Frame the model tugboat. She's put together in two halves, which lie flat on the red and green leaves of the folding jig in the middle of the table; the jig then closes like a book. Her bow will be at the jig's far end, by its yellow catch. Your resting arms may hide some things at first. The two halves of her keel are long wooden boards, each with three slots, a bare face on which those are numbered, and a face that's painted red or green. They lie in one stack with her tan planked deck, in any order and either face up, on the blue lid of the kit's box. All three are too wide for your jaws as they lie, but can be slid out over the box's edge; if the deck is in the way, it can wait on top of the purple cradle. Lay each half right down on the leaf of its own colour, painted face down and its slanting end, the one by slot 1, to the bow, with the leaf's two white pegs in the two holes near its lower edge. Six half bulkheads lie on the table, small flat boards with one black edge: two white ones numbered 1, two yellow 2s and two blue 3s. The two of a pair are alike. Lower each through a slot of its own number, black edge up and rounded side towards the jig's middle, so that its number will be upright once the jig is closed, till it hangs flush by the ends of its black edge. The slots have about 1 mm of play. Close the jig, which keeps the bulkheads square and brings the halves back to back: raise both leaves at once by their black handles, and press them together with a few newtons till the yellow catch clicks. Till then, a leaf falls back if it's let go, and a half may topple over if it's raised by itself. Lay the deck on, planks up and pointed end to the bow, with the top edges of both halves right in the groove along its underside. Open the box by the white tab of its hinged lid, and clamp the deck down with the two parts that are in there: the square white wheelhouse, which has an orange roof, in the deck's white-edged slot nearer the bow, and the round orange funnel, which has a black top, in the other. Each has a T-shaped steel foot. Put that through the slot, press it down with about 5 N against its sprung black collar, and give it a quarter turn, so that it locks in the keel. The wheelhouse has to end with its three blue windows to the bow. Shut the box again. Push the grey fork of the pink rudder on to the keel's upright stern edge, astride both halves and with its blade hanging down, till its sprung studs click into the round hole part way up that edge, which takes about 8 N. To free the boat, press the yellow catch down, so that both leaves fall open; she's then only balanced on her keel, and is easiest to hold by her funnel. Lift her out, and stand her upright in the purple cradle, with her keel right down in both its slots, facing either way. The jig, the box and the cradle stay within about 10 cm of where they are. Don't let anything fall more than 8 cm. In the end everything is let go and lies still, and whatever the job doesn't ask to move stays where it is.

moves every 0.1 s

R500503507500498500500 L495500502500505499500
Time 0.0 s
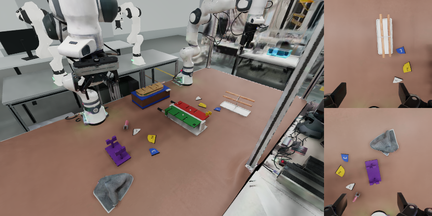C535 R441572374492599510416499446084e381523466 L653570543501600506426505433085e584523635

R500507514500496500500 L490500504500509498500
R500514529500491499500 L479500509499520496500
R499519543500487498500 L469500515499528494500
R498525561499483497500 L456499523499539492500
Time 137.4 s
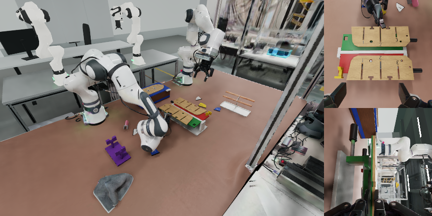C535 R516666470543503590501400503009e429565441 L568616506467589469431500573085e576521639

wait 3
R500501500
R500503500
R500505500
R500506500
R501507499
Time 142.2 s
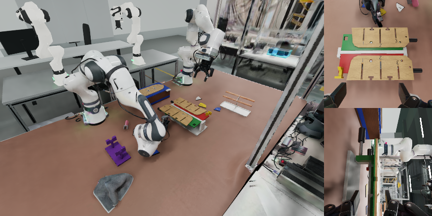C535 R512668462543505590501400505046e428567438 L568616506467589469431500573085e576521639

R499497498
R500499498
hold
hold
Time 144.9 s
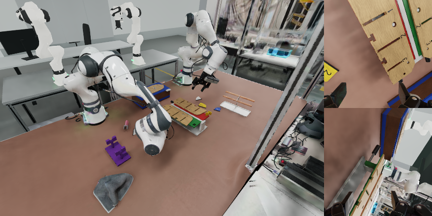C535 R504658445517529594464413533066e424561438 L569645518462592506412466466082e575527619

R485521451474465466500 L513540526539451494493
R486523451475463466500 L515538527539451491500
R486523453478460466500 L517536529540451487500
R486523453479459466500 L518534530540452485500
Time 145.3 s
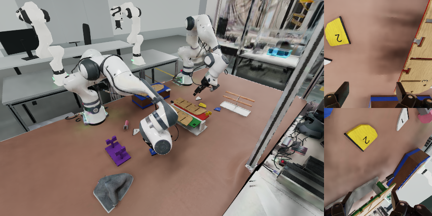C535 R498664430497551586426441532066e425565437 L571657526460589523442495419078e575532609

R487522454481457466500 L520532532541452481500
R488521454482456467500 L521530533541453478500
R490521455483455468500 L521527534541454474500
R490520456484454469500 L521524534541456472500
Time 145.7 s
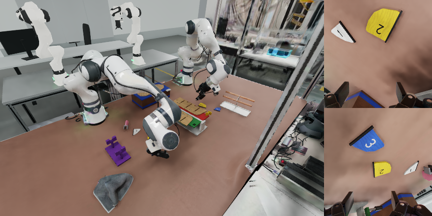C535 R493670415482569570404473503066e426566437 L575666536459582539490538408078e574537601

R491518461486457472500 L521521534541457469500
R491514466488461475500 L521519534542458467500
R492514476491468480500 L522517534542459463500
R491515484493474484500 L523515534542460461500
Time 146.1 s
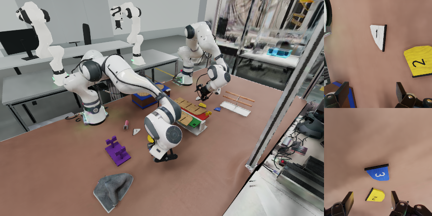C535 R491677403478581554405494469066e427566437 L578672545459574554542568440078e573544594

R491521494495482489500 L524512533541461458500
R492526501497488493500 L524509533541462456500
R493524505498493496500 L524505532540465454500
R495521506499495498500 L524503531540466453500
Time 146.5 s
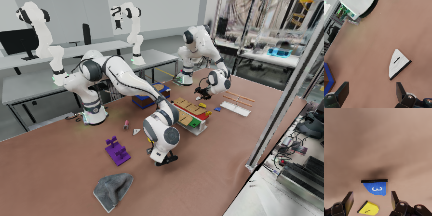C535 R490684401478584549408499460066e427566437 L582675554460563566582557494078e570551587

R497515506499496499500 L522500528536471455500
R498509505499496499500 L521499525533475457500
R499505505499496498500 L519502520527481463500e469530484
R499502504499496498500 L517505517523485469500e466532484
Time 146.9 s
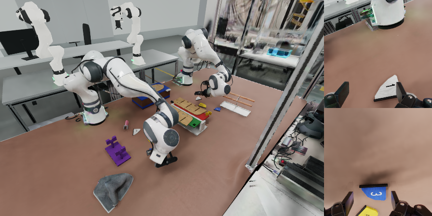C535 R489687401478584549408499460066e427567437 L586676561463554575593520532078e566558582

R499501504499496498500 L513516511516491477500
R499501504500497499500 L507527505510494484500
R498500504 L504529502505497490500
R498499503 L504525501503498493500e473535489
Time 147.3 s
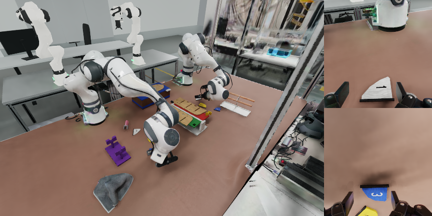C535 R489687402477584549409500458066e428567438 L588683563465550579592504538078e560567578

R498499502 L504515500501498495500e476525494
R499498501 L505506499500499495500
R499497501 L505499499500501496500
R500496501 L503495499500501497500
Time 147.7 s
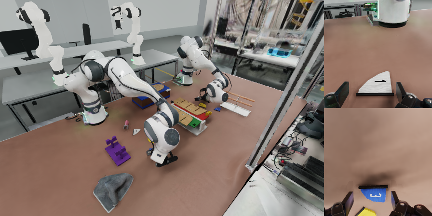C535 R489688402476585548410499457066e428567438 L588688563466550579592502539078e557573576

R501496502 L503493500
R501497502 L503493501
R501498502 L502495501
R501500502 L501498502
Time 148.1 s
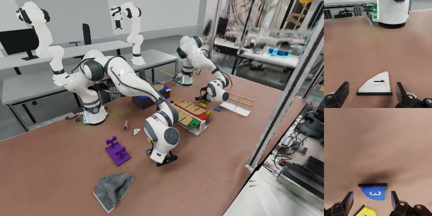C535 R489687402477585548410499457066e428566439 L589686562467551579592500539078e556573576

R502501502 L499501503
R501501501 L499502504
L499502504
L500501503
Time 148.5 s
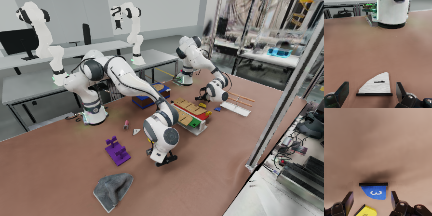C535 R489687402477584548410500457066e428566439 L589686563467551580592500538078e555573577

hold
hold
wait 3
L500504500
L500509500
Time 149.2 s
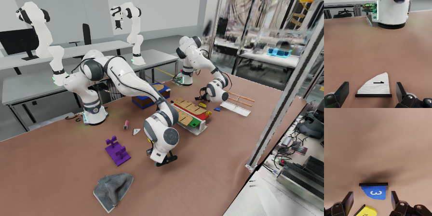C535 R489687402477584549409500457066e428566439 L589686563467551579592500539078e554573576

L501513500e489516497
L501516500e485522496
L503514501
L504510503
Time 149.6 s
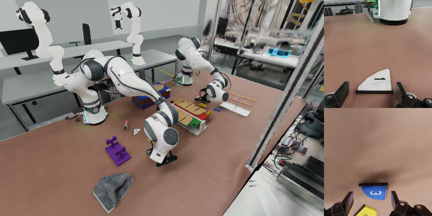C535 R489687402477584549409500458066e428566439 L589689563465552578592501540078e552576576

L502506502
L501502500
hold
L502500499
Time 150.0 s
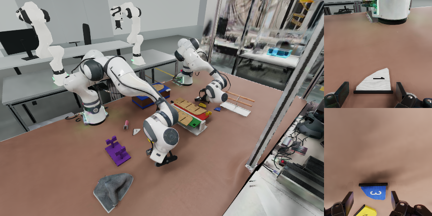C535 R489687402477584549409500458066e428566439 L589690564466552579592500539078e551578576

hold
hold
hold
hold
